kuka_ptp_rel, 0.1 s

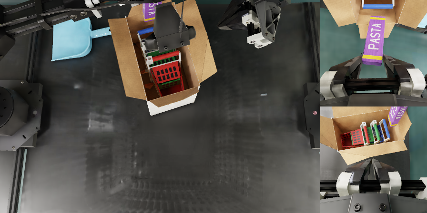R joints -40 -15 31 43 46 -66, 164 -114 241, -4 71 -70, 100 6 0, 0. L joints 14 21 -29 33 95 91, 222 40 296, 54 10 -84, -27 96 -6, 41. Camera -165 8 802, 24 3 -97, 1 -100 -3

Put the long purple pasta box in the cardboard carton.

L: PTP_REL {A1 0.11, A2 -0.11, A3 0.79, A4 -0.13, A5 -0.73, A6 -0.31}
L: GRIP(30.2)
